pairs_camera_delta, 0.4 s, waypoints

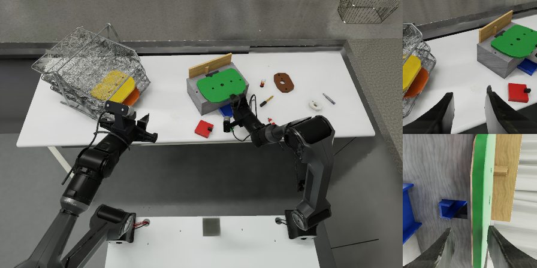R 126 -133 988, -38 -67 64, -10 -66 -75, 32. L -176 -48 713, 24 -52 82, 95 28 -11, 32. Camera 895, 1 -49 -87

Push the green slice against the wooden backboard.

R: position x=-3 y=-13 z=-17 rotation rx=+1.1 ry=-2.1 rz=-3.0 grip=+1 | L: position x=+0 y=+0 z=+0 rotation rx=+0.1 ry=+0.0 rz=+0.0 grip=+1
